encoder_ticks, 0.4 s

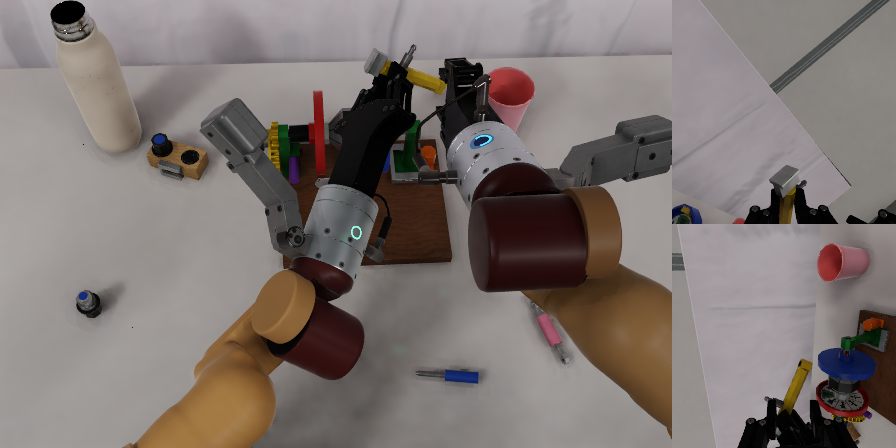R joints 53 21 -47 -100 114 -46 -70, 609 -90 262, 87 4 -49, -49 2 -87, 29. L joints -42 15 55 -78 -85 -23 14, 650 -41 245, 92 -37 13, -33 -58 74, 13. Camera 172 42 774, 51 -3 -86, -6 -100 0
2646,2283,1510,911,3340,1527,1257,29,1570,2223,2677,1155,1081,1785,2203,13

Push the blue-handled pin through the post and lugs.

2702,2350,1453,902,3405,1667,1216,30,1536,2326,2721,1095,1107,1916,2234,0
